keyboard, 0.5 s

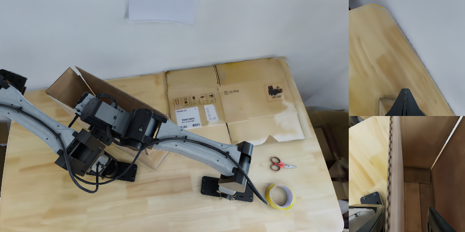R -220 650 239, -60 70 38, 51 -2 86, 38. L -484 649 343, -29 82 49, 39 -37 84, 0. Camera 970, 0 93 36, 100 0 0

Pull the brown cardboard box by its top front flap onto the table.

R> d42 r43 w15 e1 l1 x38 L> d5 f21 w6 k2 q2 l6
